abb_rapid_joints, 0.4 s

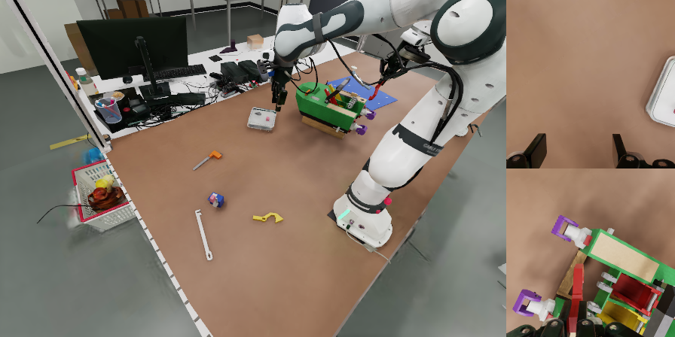R joints 39 4 27 -112 -8 128 -61, 277 38 312, 16 17 -97, 73 65 23, 10. L joints 9 -9 -11 -131 0 122 -59, 487 524 251, 0 4 -100, 85 -53 -2, 64. Camera -50 1170 752, 47 -48 -74, -66 -75 7
T_ROB_R: MoveAbsJ [38.9,4.0,26.6,-112.0,-8.5,127.7,-61.3], vmax, fine, tool0;
T_ROB_R: g_MoveTo 10.3;
T_ROB_L: MoveAbsJ [9.3,-8.6,-11.5,-131.1,0.2,121.8,-58.6], vmax, fine, tool0;
T_ROB_L: g_MoveTo 64.2;

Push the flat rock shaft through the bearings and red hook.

T_ROB_R: MoveAbsJ [39.4,8.4,26.9,-108.1,-9.6,125.5,-75.9], vmax, fine, tool0;
T_ROB_R: g_MoveTo 0.2;
T_ROB_L: MoveAbsJ [12.8,0.0,-8.5,-126.6,4.8,125.5,-64.8], vmax, fine, tool0;
T_ROB_L: g_MoveTo 64.3;
